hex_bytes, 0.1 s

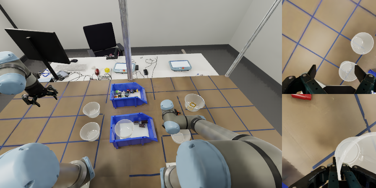R 231 847 379, 26 96 -13, 85 -29 -43, 7. L -568 552 438, -2 100 4, 82 0 58, 90. Camera 901, 0 74 68, 100 0 0

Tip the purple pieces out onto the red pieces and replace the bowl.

7FA7FE7EF8008008009FF800800800800800800000
